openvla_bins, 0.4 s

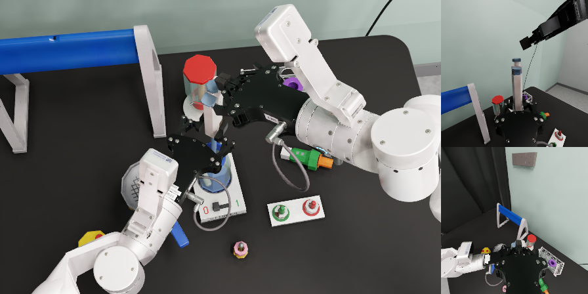R 6 -82 688, -70 -36 61, 64 -71 31, 0. L -13 -33 822, 49 -80 34, 87 45 -19, 26. Camera 1007, 0 -39 -92

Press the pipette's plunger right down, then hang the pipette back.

121 129 145 128 128 128 0 128 128 128 128 128 128 42
